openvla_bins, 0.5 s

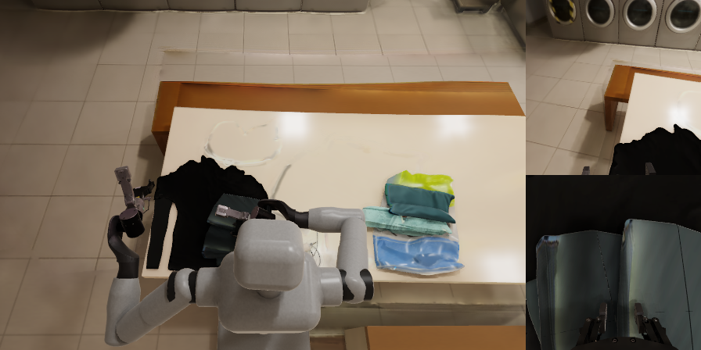R -124 234 1376, -50 30 82, 25 -85 46, 35. L -484 39 1239, -23 -47 85, 96 -23 13, 71. Camera 1406, 1 -47 -88

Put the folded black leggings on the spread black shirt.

128 128 128 128 128 128 128 128 128 128 128 128 128 255
